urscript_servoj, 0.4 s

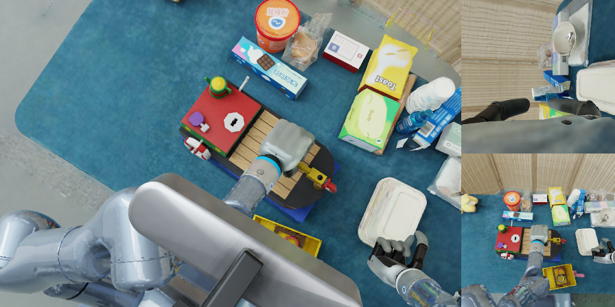R joints 50 -37 35 -101 116 46 23, 416 -315 225, 94 -20 -27, -29 -5 -96, 24, tips -14 103 114, -28 126 134, -31 81 85, -49 78 81, -63 79 64. L joints -151 -79 22 -104 120 -44 -169, 402 -31 217, -5 -57 -82, 100 1 -7, 13, tips 14 101 113, 35 117 132, 29 80 71, 47 78 67, 63 84 55. Camera 216 14 1083, 14 10 -99, 58 -82 0
servoj([0.8658, -0.6524, 0.6137, -1.7715, 2.0160, 0.8044, 0.4021]) # right
rq_move(192) # right
set_thumb([-0.014, 0.103, 0.114]) # right
set_index([-0.028, 0.126, 0.134]) # right
set_middle([-0.031, 0.081, 0.085]) # right
set_ring([-0.049, 0.078, 0.081]) # right
set_little([-0.063, 0.079, 0.064]) # right
servoj([-2.6442, -1.3855, 0.3850, -1.8085, 2.0946, -0.7614, -2.9573]) # left
rq_move(220) # left
set_thumb([0.014, 0.101, 0.113]) # left
set_index([0.035, 0.117, 0.132]) # left
set_middle([0.029, 0.080, 0.071]) # left
set_ring([0.047, 0.078, 0.067]) # left
set_little([0.063, 0.084, 0.055]) # left

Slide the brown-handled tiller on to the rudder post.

rq_move(178) # right
set_thumb([-0.013, 0.103, 0.113]) # right
set_index([-0.028, 0.125, 0.134]) # right
servoj([-2.6544, -1.3954, 0.3825, -1.7880, 2.0645, -0.7558, -2.9379]) # left
rq_move(255) # left
